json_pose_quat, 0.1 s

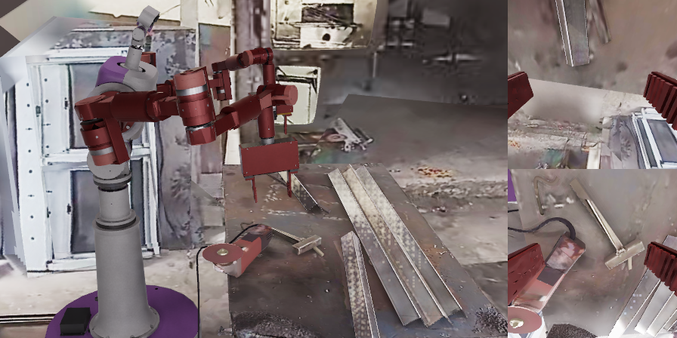R 516 -299 148, 9 -2 -100, 99 13 9, 92. L 558 305 156, 7 0 -100, -99 -11 -7, 92. Base. Head 0 32. Camera 396 -1911 816, 4 94 -34, 100 -4 0
{"right": {"position": [0.516, -0.299, 0.148], "rotation": [0.040, 0.658, 0.752, 0.025], "gripper": 0.092}, "left": {"position": [0.558, 0.305, 0.156], "rotation": [0.022, -0.744, 0.667, -0.026], "gripper": 0.092}, "base": [0.000, 0.000, 0.000], "head": [0.000, 0.565]}

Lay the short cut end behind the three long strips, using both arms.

{"left": {"position": [0.558, 0.305, 0.157], "rotation": [0.023, -0.745, 0.666, -0.025]}, "base": [0.010, -0.003, 0.011]}
